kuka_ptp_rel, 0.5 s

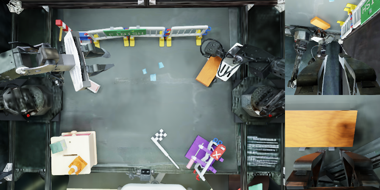R joints -46 -10 55 -1 50 -11, 139 -338 28, -5 -9 -99, 84 -54 1, 27. L joints 22 -26 23 -10 47 -172, 119 103 307, 14 -70 -70, 96 26 -7, 19. Camera 8 -8 853, 2 3 -100, 0 -100 -3

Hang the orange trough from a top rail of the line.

R: PTP_REL {A1 0.25, A2 2.07, A3 0.15, A4 -0.02, A5 -2.45, A6 0.30}
R: GRIP(27.8)
L: PTP_REL {A1 -1.48, A2 1.04, A3 -1.05, A4 1.64, A5 1.45, A6 0.50}
L: GRIP(19.9)
